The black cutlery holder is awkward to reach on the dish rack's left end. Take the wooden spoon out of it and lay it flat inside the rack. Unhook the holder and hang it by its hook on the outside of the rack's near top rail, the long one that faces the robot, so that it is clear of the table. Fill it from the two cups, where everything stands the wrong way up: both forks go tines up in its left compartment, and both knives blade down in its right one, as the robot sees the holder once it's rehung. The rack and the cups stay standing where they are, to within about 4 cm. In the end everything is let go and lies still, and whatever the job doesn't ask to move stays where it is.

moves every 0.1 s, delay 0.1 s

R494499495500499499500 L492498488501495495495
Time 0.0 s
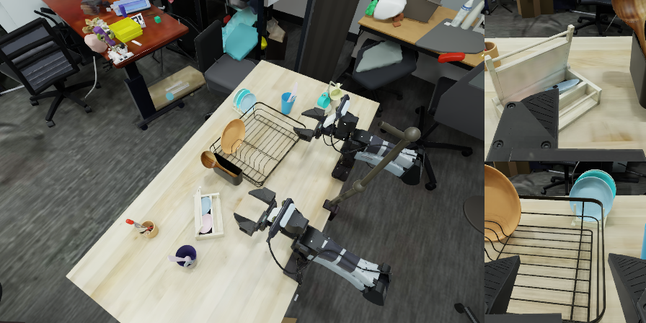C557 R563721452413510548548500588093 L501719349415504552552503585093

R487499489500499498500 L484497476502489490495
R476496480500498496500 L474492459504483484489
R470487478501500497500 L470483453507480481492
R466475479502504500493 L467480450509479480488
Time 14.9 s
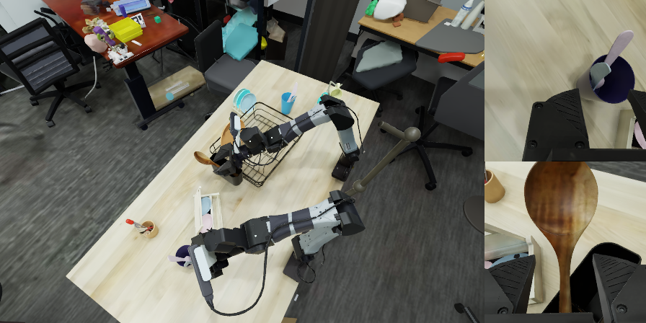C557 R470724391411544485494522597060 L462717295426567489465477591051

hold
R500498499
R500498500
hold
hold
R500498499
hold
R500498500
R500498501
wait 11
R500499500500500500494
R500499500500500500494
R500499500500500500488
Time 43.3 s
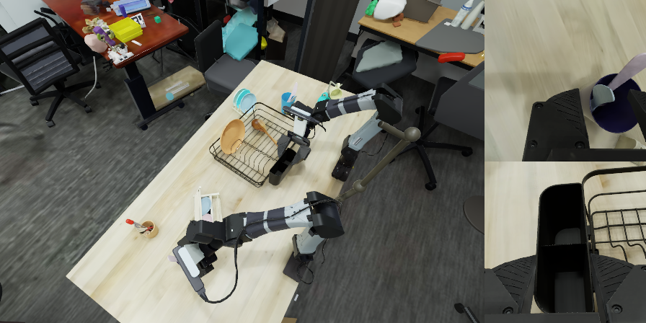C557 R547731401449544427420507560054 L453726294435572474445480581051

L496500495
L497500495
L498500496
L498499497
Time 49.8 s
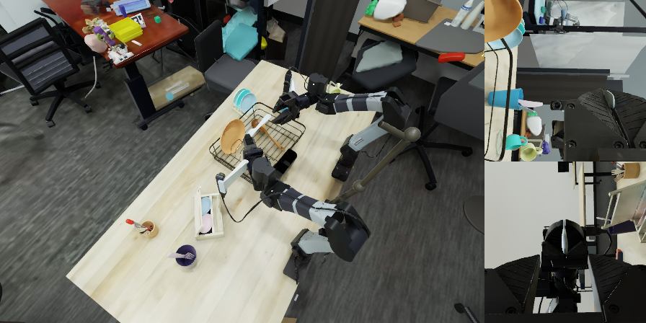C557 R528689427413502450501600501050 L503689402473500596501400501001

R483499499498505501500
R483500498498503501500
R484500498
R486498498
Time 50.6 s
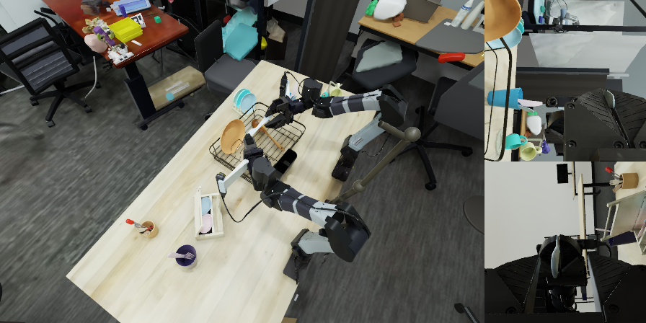C557 R521691424411503454503600500050 L503688402473500596501400500001

R491490499
R494490500
R494490500
R494491499
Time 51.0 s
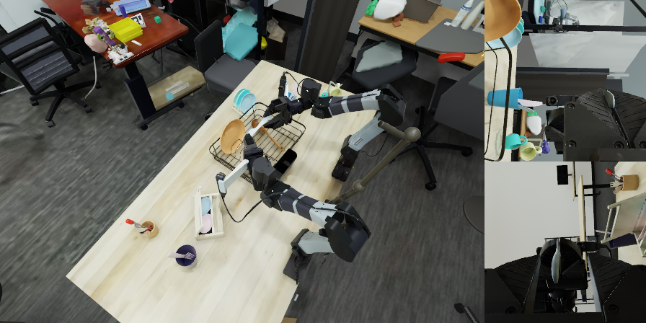C557 R520691424411502455503600500050 L503688402473500596501400500001

R495491499
R496492499
R498495500
R499497500
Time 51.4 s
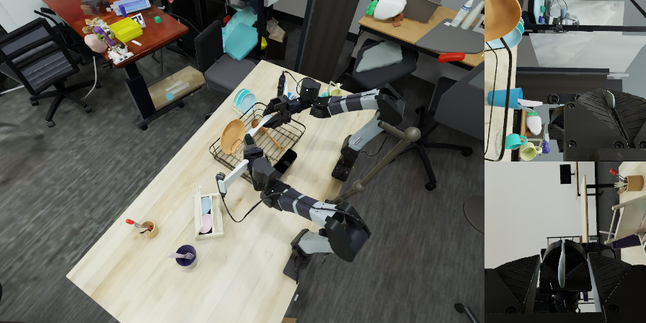C557 R519689424411501454501600499050 L503688402473500596501400500001

hold
hold
hold
R500501500500500500460
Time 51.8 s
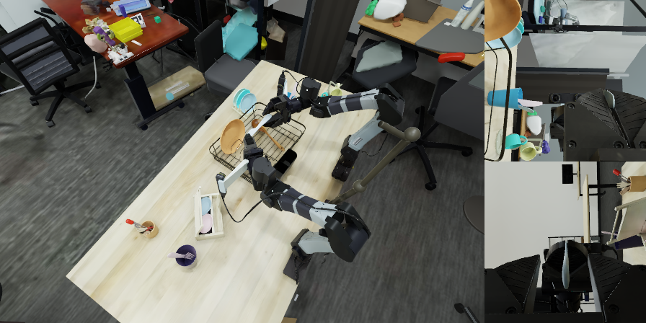C557 R519688424411500454500600499050 L503688402473500596501400500001

R500501500500500500460
R500501500500500500470
R500501500500500500489
R500500500500500500495 L499502501
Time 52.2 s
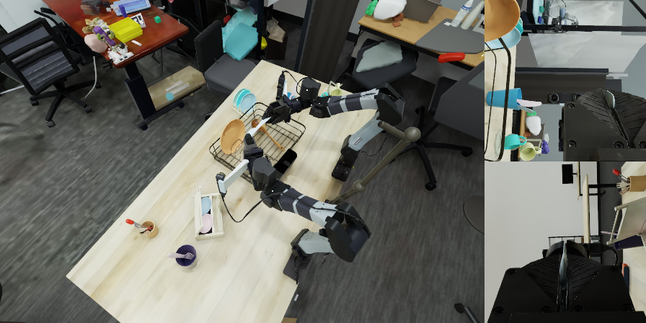C557 R519689424411500454500600499005 L503688402473500596501400500001

R500500500500500500495
R500500500500500500495
L500502500499500500534
L500502500499500500534
L504502483499500500522
L508501466
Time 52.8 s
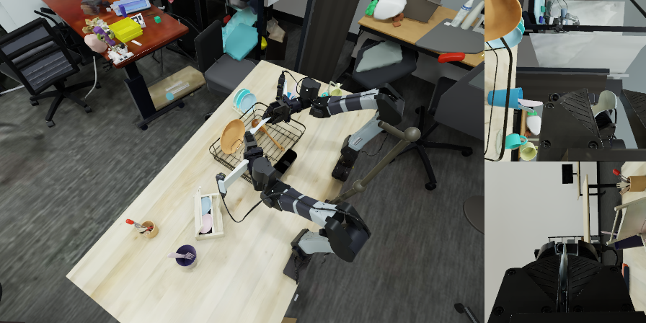C557 R519689424411500454500600499005 L503689401473501596501400501034

R509501511502500499495 L501503452493495499500
R519501522503500499495 L492505449486492498500
R524500516511497496495 L480514454477488494500
R526497502518494494495 L471522459471486490500
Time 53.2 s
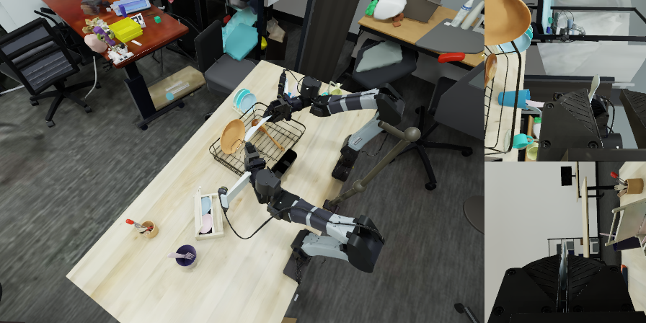C557 R521689429410501456502600500005 L502688386466506594501400507034

R526495484524490492495 L467526460467484488500
R527500478526489491495 L466532457465482487500
R530512477528489486495 L465537453464480487506
R532520476529489483495 L466538450463479487506
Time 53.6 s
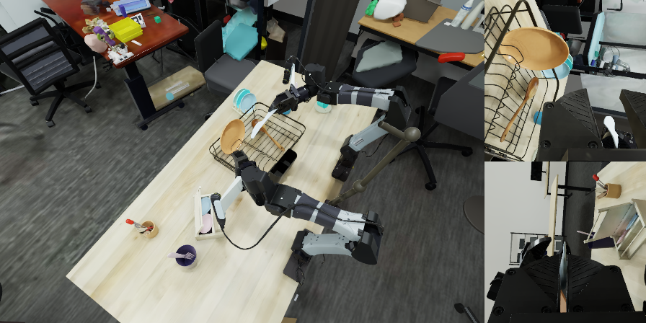C557 R526682428412514454503597524005 L491690375453534582490406533035

R535521474531489481495 L465535447463479487500
R538521475533489480495 L465531445463478488500
R541522476535490480495 L465528442463478489500
R542523479536490479495 L466527441463477490500
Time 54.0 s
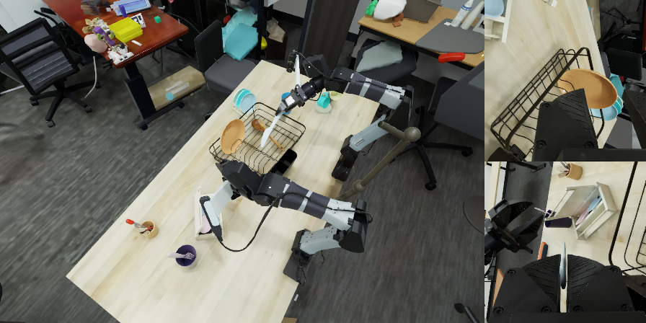C557 R532679421419538455508583555005 L479697363446563555471424558039

R542525482536491478495 L466525439463477490500
R542524485537492478495 L466523438462477490500
R539524489537492478495 L466520436462476491506
R537524493538493478495 L467518435462476491506
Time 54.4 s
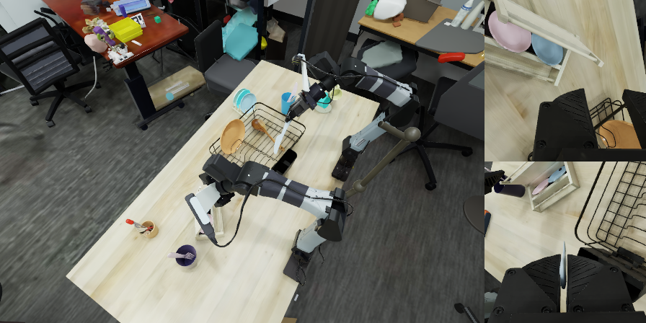C557 R540679412430562465509556582005 L467704350445581521452450572041

R528527497539495478495 L469516433462476491505
R521530500540496479495 L470514432462475491500
R514530506535497482495 L472513432462474491500
R511527512531499484495 L474511432461474491500
